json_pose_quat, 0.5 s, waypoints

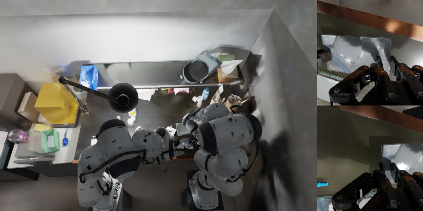R 264 -263 33, -6 28 -96, -23 93 29, 19. L 233 -131 31, 7 -28 -96, -23 93 -29, 21. Camera -181 -16 1259, 53 -2 -85, -4 -100 0
{"right": {"position": [0.264, -0.263, 0.033], "rotation": [0.014, 0.117, -0.982, -0.145], "gripper": 0.019}, "left": {"position": [0.233, -0.131, 0.031], "rotation": [0.020, -0.118, 0.982, -0.143], "gripper": 0.021}}

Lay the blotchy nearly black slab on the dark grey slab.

{"right": {"position": [0.293, -0.273, 0.054], "rotation": [0.015, 0.105, -0.982, -0.156], "gripper": 0.018}, "left": {"position": [0.270, -0.161, 0.055], "rotation": [0.018, -0.100, 0.983, -0.155]}}
